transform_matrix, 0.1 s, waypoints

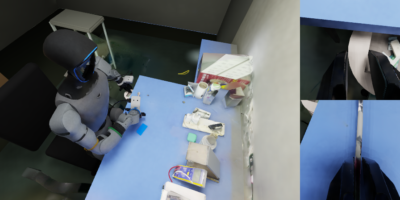R 137 145 22, -20 70 -68, 97 26 -2, 8. L 35 301 -30, 58 7 -81, 14 -99 1, 20. Camera 341 -273 782, -16 54 -82, 96 29 1
right matrix: -0.159 0.966 -0.204 0.137 0.665 0.258 0.700 0.145 0.729 -0.024 -0.684 0.022; gripper: 0.008
left matrix: 0.799 0.140 0.584 0.035 0.119 -0.990 0.075 0.301 0.589 0.010 -0.808 -0.030; gripper: 0.020

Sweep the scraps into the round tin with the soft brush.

right matrix: -0.168 0.966 -0.197 0.174 0.623 0.259 0.739 0.158 0.764 0.001 -0.645 0.032; gripper: 0.000
left matrix: 0.804 0.137 0.579 0.037 0.117 -0.990 0.072 0.295 0.583 0.010 -0.812 -0.030; gripper: 0.000
